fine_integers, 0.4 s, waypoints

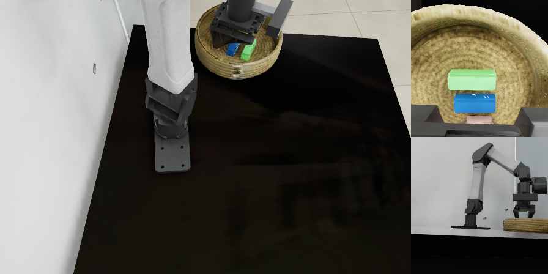R 122 231 24, -1 -1 -100, -49 -87 2, 33. Camera 46 -299 540, 4 45 -89, 100 -8 0
12161,23129,2448,30264,-7898,-119,3349

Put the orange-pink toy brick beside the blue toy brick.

12268,23200,2639,30248,-7822,-142,5210
